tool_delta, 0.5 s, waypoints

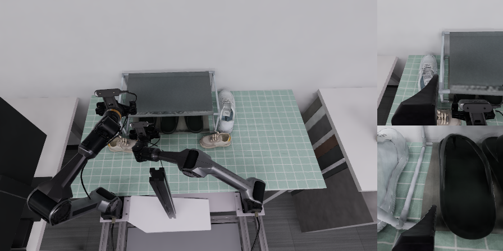R -216 996 550, -6 57 82, 100 1 7, 98. L -270 712 510, -10 57 82, 99 5 9, 92. Camera 1040, 1 87 50, 100 -1 0

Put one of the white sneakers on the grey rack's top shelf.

R509530469497498501501 L477456540504501502485
